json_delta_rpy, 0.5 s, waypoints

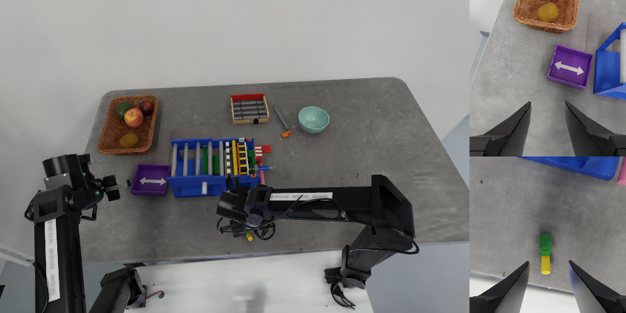R 154 -33 82, 24 3 -97, 21 -98 2, 43. L 233 349 226, 58 8 -81, 16 -99 2, 35. Camera -134 23 865, 57 -4 -82, -8 -100 -1

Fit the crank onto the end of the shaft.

{"right": {"position": {"x": 7.8, "y": 3.3, "z": -23.6}, "rotation": {"roll": 0.5, "pitch": -0.6, "yaw": -0.2}, "grip": 0.49}, "left": {"position": {"x": -0.3, "y": 0.1, "z": -0.2}, "grip": 0.39}}
